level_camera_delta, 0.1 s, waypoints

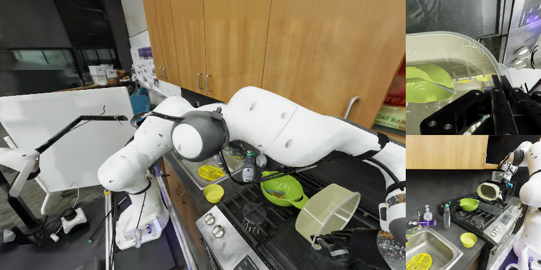R 305 505 278, -36 74 57, -90 -11 -42, 6. Camera 763, -2 46 89, 100 5 0

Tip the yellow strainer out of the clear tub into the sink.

R513547492502490503494
